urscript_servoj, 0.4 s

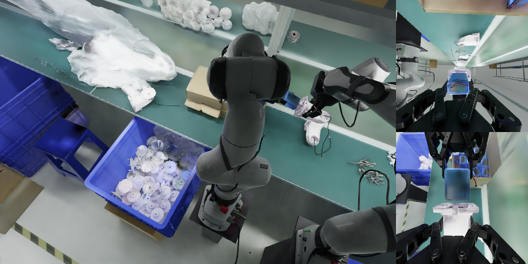R joints 34 -3 -12 -133 25 134 -86, 470 32 650, 0 35 -94, 100 0 0, 64. L joints 21 11 1 -130 -65 88 -37, 470 141 681, 2 -97 -25, 100 2 0, 58. Camera -329 188 1528, 46 23 -86, 45 -89 0
servoj([0.5886, -0.0602, -0.2127, -2.3190, 0.4408, 2.3369, -1.5057]) # right
rq_move(70) # right
servoj([0.3725, 0.1885, 0.0129, -2.2642, -1.1323, 1.5275, -0.6542]) # left
rq_move(89) # left

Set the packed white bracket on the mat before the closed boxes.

servoj([0.5886, -0.0618, -0.2127, -2.3190, 0.4409, 2.3369, -1.5057]) # right
rq_move(186) # right
servoj([0.3709, 0.1850, 0.0039, -2.2754, -1.1479, 1.5295, -0.6362]) # left
rq_move(206) # left
